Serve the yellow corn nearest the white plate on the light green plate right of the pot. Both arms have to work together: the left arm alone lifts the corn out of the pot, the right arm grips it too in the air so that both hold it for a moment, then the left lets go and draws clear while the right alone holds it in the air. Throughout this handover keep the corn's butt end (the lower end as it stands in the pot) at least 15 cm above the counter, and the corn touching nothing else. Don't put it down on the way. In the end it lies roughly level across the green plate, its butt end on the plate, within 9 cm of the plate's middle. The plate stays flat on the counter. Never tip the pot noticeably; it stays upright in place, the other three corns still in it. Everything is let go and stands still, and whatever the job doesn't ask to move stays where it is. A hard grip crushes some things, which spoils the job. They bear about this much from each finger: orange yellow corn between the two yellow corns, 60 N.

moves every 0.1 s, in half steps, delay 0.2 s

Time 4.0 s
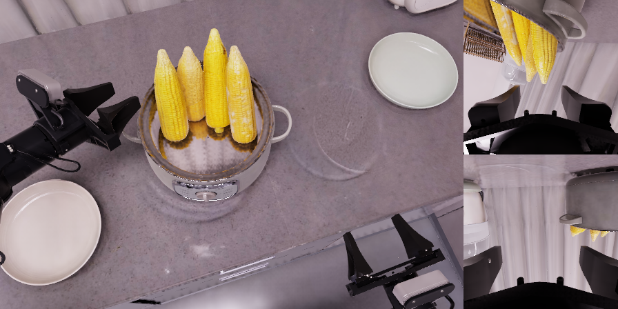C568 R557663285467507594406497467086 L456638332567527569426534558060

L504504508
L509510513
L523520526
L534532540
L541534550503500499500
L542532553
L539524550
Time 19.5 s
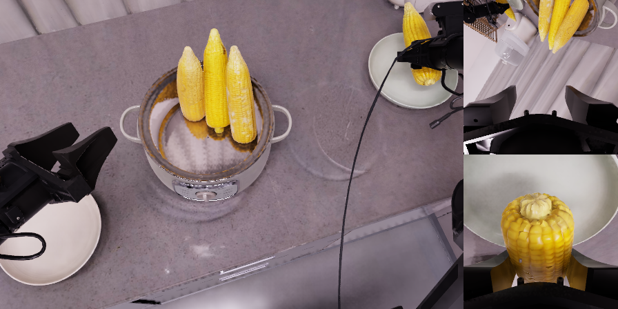C568 R598673378495580559401501490049 L456608302554530579422553533072

R509540505503504503490
R508540507
R508540509
R505532510
R504528508
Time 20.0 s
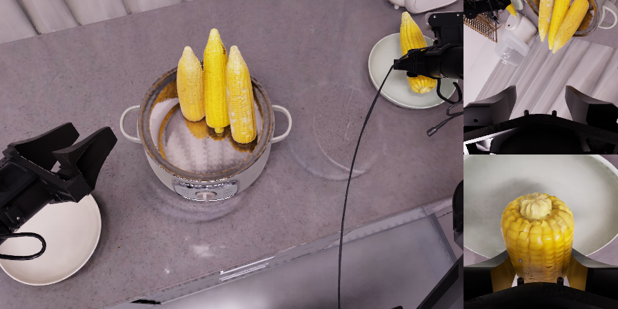C568 R599680377495580559400499492049 L456608302554530579422553533072

R502520507
R503514505
R503510505502502501520
R503508505502500501520
R503508505500500500515
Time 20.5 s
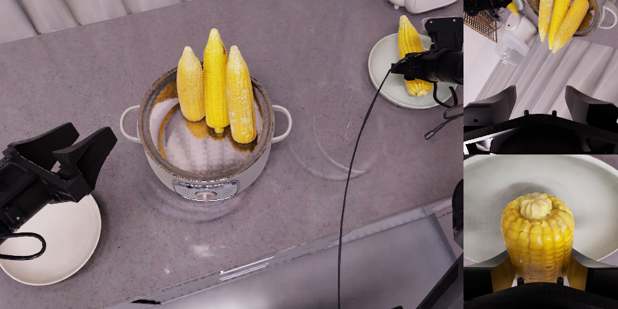C568 R599682377495580560400500492052 L456608302554530579422553533072

R499512502
R500514500
R501516498
R501516498
R500504492
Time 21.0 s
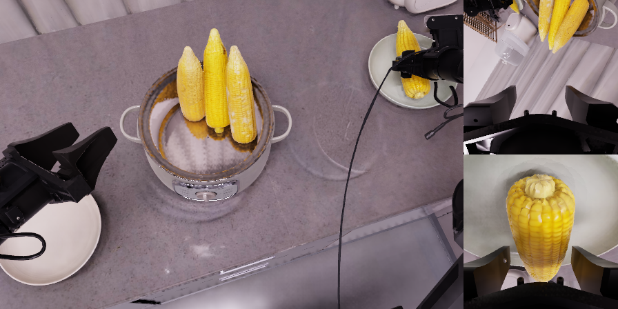C568 R599681378495579562400500493068 L456608302554530579422553533072

R500488485
R501458469
R501428454
R502404438
R505394428
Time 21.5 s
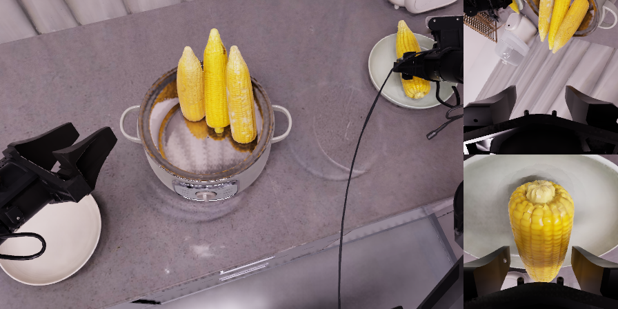C568 R600677376495579561400499492068 L456608302554530579422553533072

R504412434
R503434442
R500468465
R501490482
R500502492
